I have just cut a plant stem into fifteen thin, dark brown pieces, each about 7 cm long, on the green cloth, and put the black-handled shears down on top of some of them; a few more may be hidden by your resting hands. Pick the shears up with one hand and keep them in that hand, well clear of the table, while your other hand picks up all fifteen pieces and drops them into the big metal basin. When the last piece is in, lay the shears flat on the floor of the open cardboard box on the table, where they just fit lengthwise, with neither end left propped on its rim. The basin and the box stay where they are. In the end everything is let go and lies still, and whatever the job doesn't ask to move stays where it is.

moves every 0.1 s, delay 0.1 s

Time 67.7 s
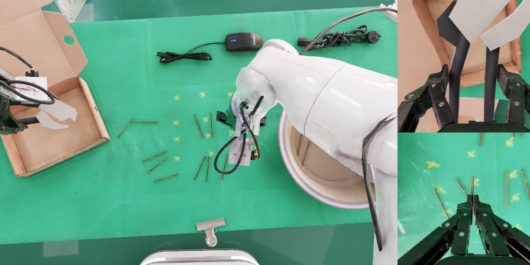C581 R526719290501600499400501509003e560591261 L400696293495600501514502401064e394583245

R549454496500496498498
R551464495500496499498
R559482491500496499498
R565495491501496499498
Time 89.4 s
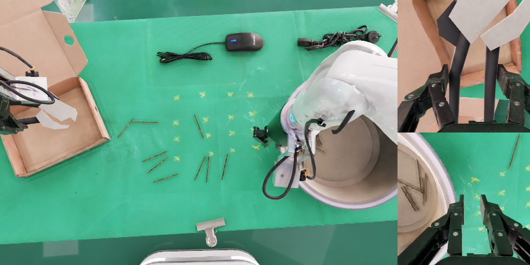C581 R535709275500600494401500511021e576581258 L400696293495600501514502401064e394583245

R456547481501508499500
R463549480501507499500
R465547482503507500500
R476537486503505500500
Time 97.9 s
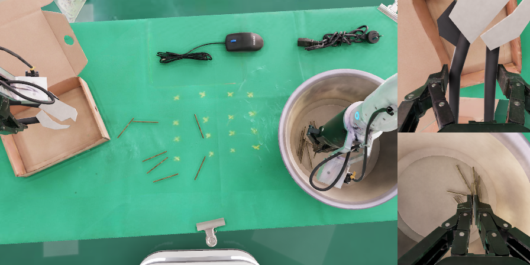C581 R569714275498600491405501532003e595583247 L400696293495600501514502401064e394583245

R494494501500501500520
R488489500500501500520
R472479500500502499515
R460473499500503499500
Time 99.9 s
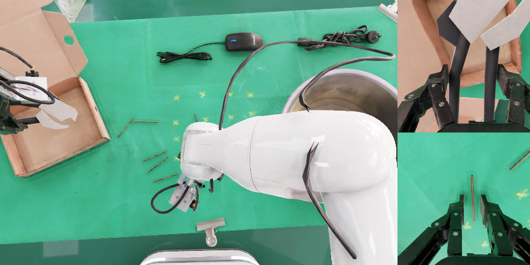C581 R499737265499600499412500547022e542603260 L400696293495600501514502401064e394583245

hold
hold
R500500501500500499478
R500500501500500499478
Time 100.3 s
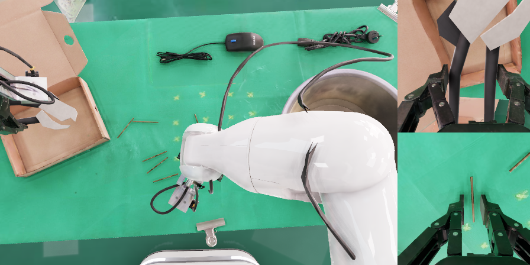C581 R499737265500600499412500548012e542603259 L400696293495600501514502401064e394583245

R498500501501499500488
hold
hold
hold
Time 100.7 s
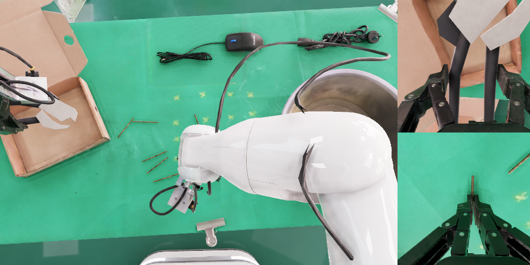C581 R499737265500600500412500547003e542602260 L400696293495600501514502401064e394583245

R506493502500499500498
R510486503499498500498
R525472508499496500498
R536461511498494501498
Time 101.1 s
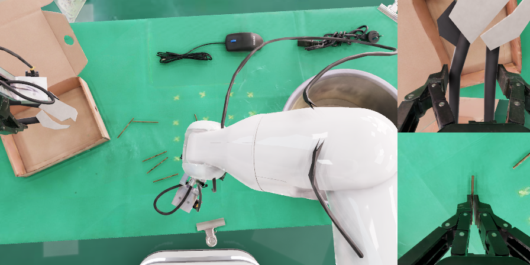C581 R503731265499600498410500543003e547597261 L400696293495600501514502401064e394583245

R548457516498494501498
R552458518498495500498
R555460516498494500498
R555462515498494500498
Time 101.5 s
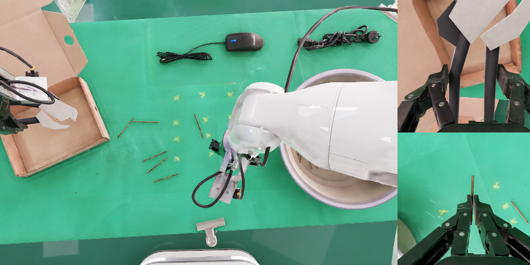C581 R523715271500600494405501531003e565585261 L400696293495600501514502401064e394583245

R559468514499495500498
R560473514501494501498
R562487512503494501498
R562498511504494501498
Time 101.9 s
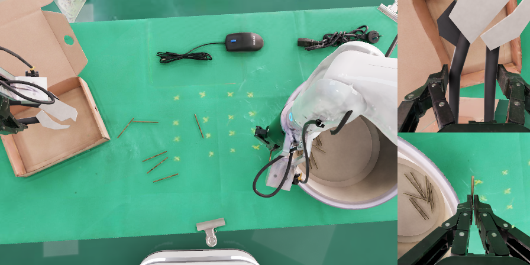C581 R547705277499600494402500519003e583578255 L400696293495600501514502401064e394583245

R558514509504494500498
R555526507504496499498
R538523502502497500498
R524516500501498500498
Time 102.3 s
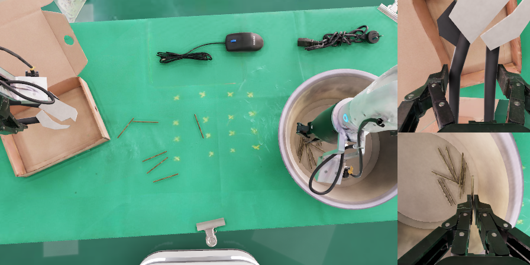C581 R567712281500600499401500511003e595580248 L400696293495600501514502401064e394583245

R509508500
R503502499
hold
hold
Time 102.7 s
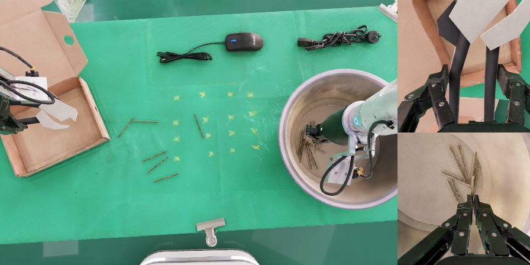C581 R569714281499600500401499510003e597582246 L400696293495600501514502401064e394583245

hold
R494495502501499500520
R488490504501498500520
R472480508501495500515
R457473511500493500500
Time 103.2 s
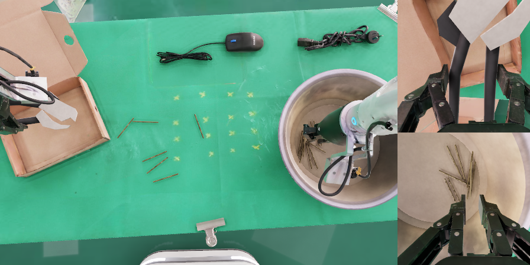C581 R565710281500600500400500507021e594580248 L400696293495600501514502401064e394583245

R442479514501491501500
R437489514502491500500
R436505512501491500500
R436515513501491500500
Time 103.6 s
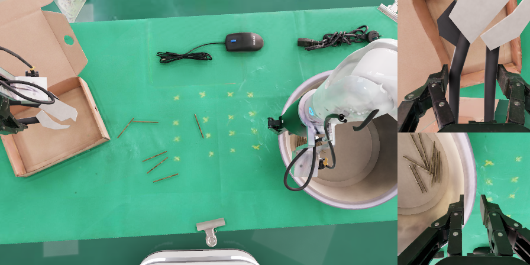C581 R541706286499600502400499496021e580579257 L400696293495600501514502401064e394583245

R438526509501491500500
R438531508501491500500
R442536507501491500500
R442538506500491500500
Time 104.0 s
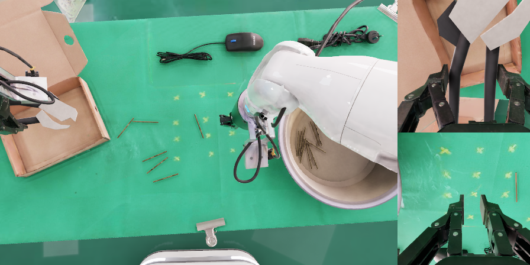C581 R518717291499600504401500485021e558588262 L400696293495600501514502401064e394583245

R449538504500492500500
R452538502500492501500
R466531499500494501500
R476524496500497501500
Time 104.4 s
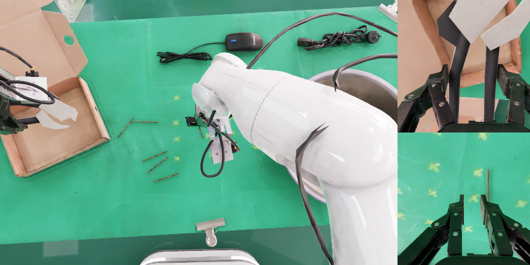C581 R502732294499600505403501475021e539600260 L400696293495600501514502401064e394583245

R485516497
R490512498500498500500
R493506498
R494502497
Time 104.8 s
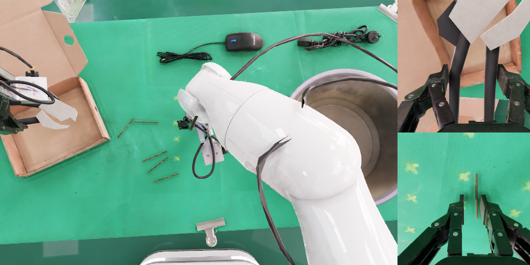C581 R499737294499600506404501472021e533605257 L400696293495600501514502401064e394583245

R496500497
R496500497
R497500498
R498500499
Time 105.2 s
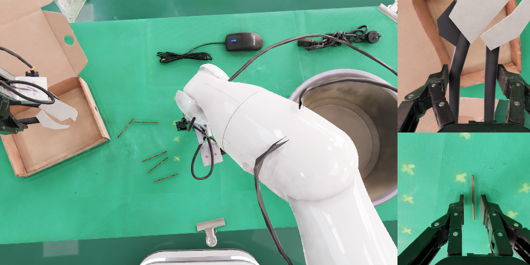C581 R499737293499600505404501471021e532605257 L400696293495600501514502401064e394583245

R498500499
R498500499
hold
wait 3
R500500500499500500478
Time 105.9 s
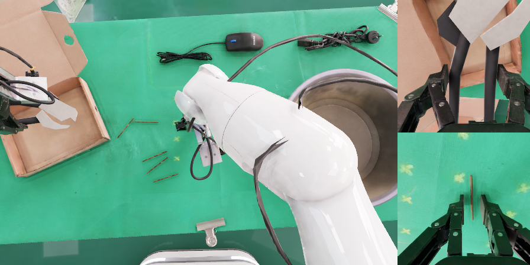C581 R498737293499600505404501472021e532605257 L400696293495600501514502401064e394583245

R500500500499500500478
R500500499500500500489
hold
R504500502
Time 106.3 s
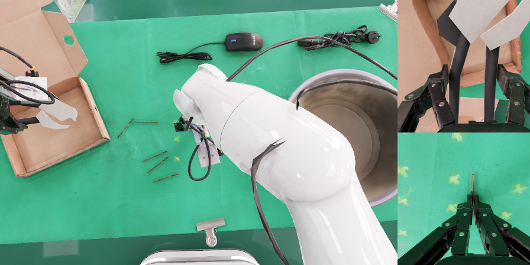C581 R497737292498600504404499472003e532605257 L400696293495600501514502401064e394583245

R505500503
R508493501500502500498
R511486499500504500498
R527472499500509500498
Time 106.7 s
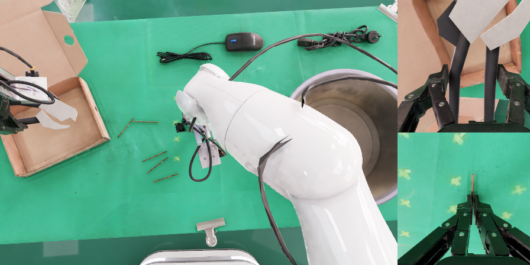C581 R499735291498600504403499475003e538602259 L400696293495600501514502401064e394583245

R539461497500512500498
R553457498500515499498
R557458497500516499498
R558461495499516500498
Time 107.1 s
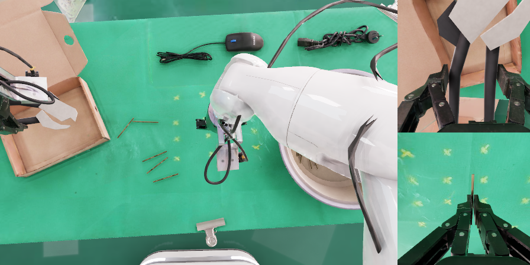C581 R516719288499600503400499495003e557589262 L400696293495600501514502401064e394583245

R558463493499517500498
R560468492499518500498
R560472491499518500498
R563486490499519500498
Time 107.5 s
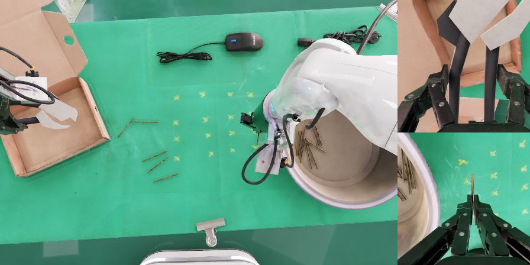C581 R540706285500600501402500519003e578580258 L400696293495600501514502401064e394583245

R562498489499518501498
R558515488499517500498
R552526489499516499498
R537523491498511499498
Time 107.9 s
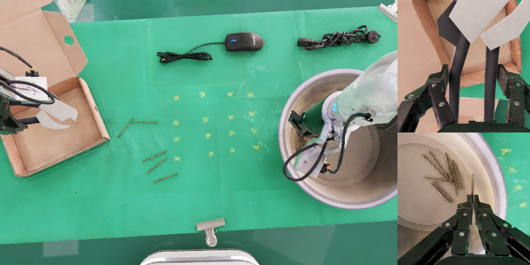C581 R564710283500600500409500542003e592579250 L400696293495600501514502401064e394583245

R523515494499507500498
R507507497500503501498
R502503498
hold
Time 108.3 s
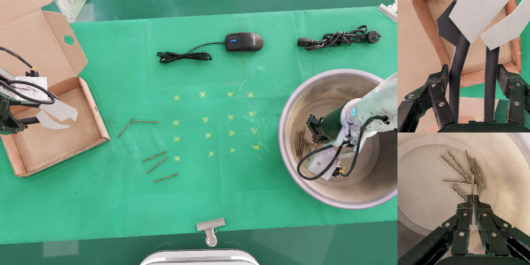C581 R570714282501600499412501547003e596582247 L400696293495600501514502401064e394583245

hold
hold
R492495499499501500520
R486490498499502501520
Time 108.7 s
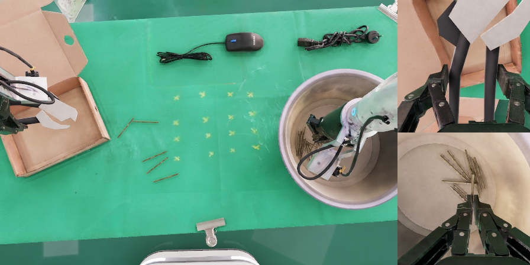C581 R570714281501600498412502548007e595581248 L400696293495600501514502401064e394583245

R468480498499503502515
R456474497499505502500
R443480498499504503500
R440489497498504502500
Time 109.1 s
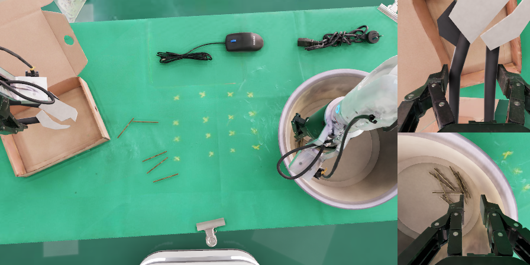C581 R554706279498600496416500555021e589579252 L400696293495600501514502401064e394583245

R436500494498505501500
R434507494499505501500
R434514492500503501500
R435516491501504501500
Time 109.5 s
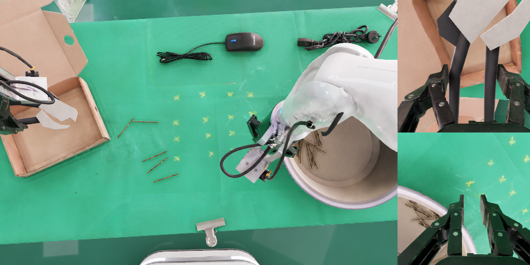C581 R528708276496600495422500563021e573580260 L400696293495600501514502401064e394583245

R436518491501504501500
R438520490500503500500
R438522490500504500500
R437522489500504500500
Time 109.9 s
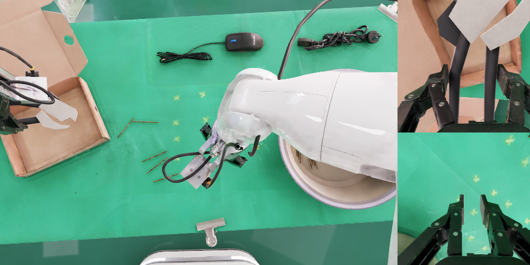C581 R504716272495600496428499569021e552587263 L400696293495600501514502401064e394583245

R438525489500504500500
R438526489500504500500
R445528489500504500500
R451530489500505500500
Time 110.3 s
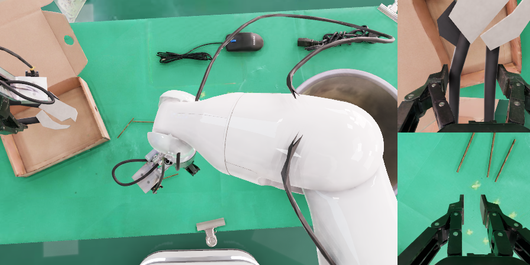C581 R481726269495600497434499575021e530597259 L400696293495600501514502401064e394583245

R467526491499504500500
R477521491
R487515495500502500500
R490511494
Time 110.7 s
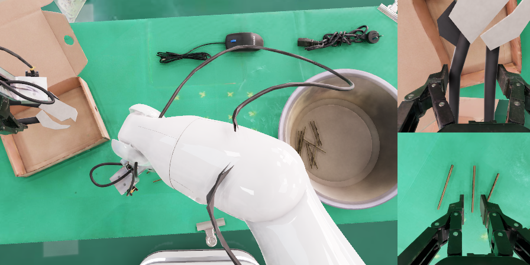C581 R471736267495600497438499578021e517605252 L400696293495600501514502401064e394583245

R495505498
R498501499
hold
hold
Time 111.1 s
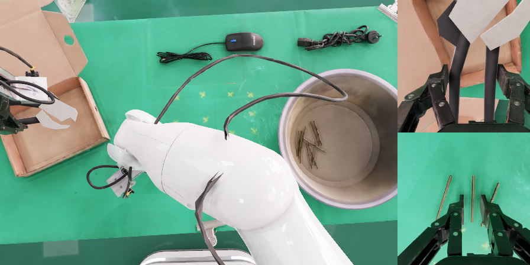C581 R471737267495600497438499578022e515606250 L400696293495600501514502401064e394583245

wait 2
R500500500500500500478
R500500500500500500478
R499500500500500500489
hold
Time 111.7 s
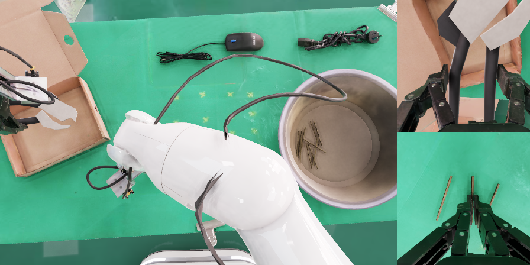C581 R470737267495600497438499578003e515606250 L400696293495600501514502401064e394583245

hold
hold
R505494501
R510487501
R528474507499502501498
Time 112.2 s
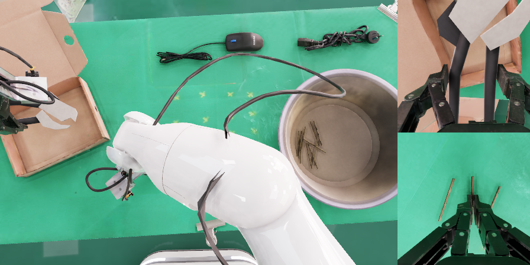C581 R471735265495600496437500578003e520603253 L400696293495600501514502401064e394583245

R541465510
R555464515500503500498
R558467514499503501498
R562470514499504501498
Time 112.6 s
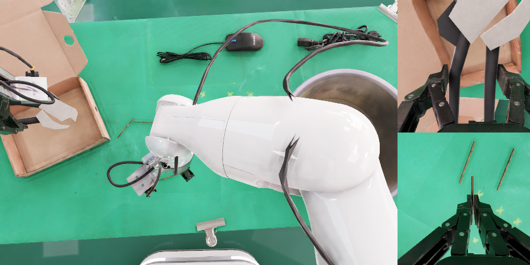C581 R489721268493600494438501579003e540593261 L400696293495600501514502401064e394583245

R563472513499503501498
R563475511499503502498
R564476511500504502498
R565478510500504501498
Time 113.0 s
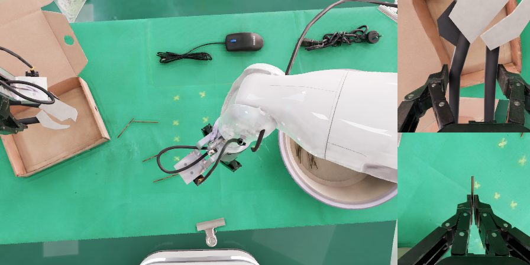C581 R514711272491599493440500580003e565585261 L400696293495600501514502401064e394583245

R564480510500504501498
R564484509500504502498
R565487507500504502498
R566495507500505502498
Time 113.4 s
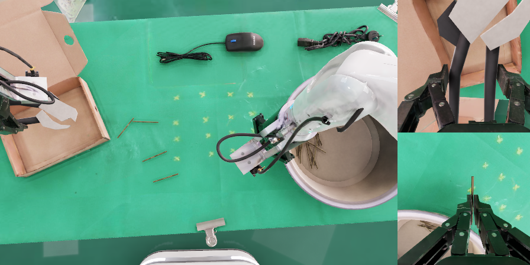C581 R540705276489599493441500581003e586580254 L400696293495600501514502401064e394583245

R565502508500505502498
R559515505500505501498
R551525502499504500498
R534522500499503500498
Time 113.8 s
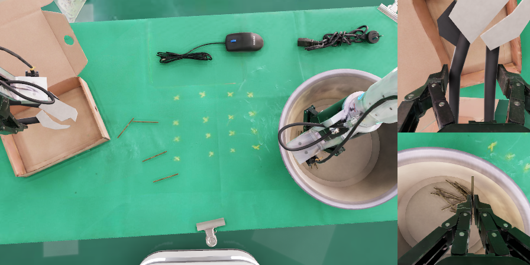C581 R565710280488599493444499583003e597582246 L400696293495600501514502401064e394583245

R519515500
R506507500
R502502500
hold
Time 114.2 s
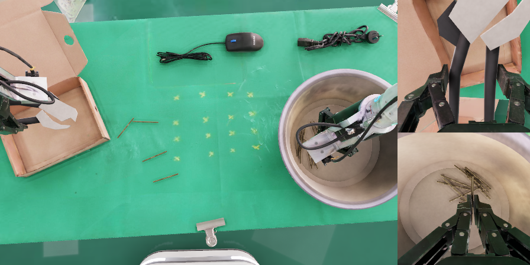C581 R570714280488599493446499584003e598586244 L400696293495600501514502401064e394583245

hold
R491494499500501501520
R484489498500501501520
R467480496500502499515
